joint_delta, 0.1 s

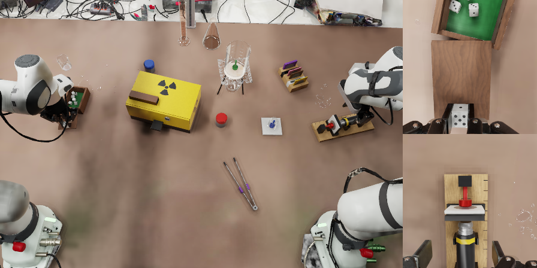R joints 5 -3 -16 -151 1 148 -119, 420 -611 127, 0 0 -100, 96 26 0, 73. L joints -3 4 -4 -155 1 154 -15, 381 483 62, -8 1 -100, 12 -99 -1, 20. Camera -198 -30 1184, 44 -1 -90, 2 -100 2

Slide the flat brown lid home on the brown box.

L500506497504505502516480
